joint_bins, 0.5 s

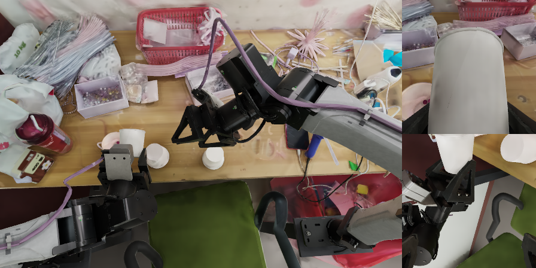R joints 47 102 92 -46 -44 47, 213 0 245, -23 76 -60, 12 -59 -80, 88. L joints -75 80 39 -10 -60 -50, 218 150 154, 92 -7 -39, -7 -100 3, 56. Camera 57 0 707, 35 -4 -94, -6 -100 3

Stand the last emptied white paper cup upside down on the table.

125 120 116 127 126 126 255 144 111 123 80 161 106 144
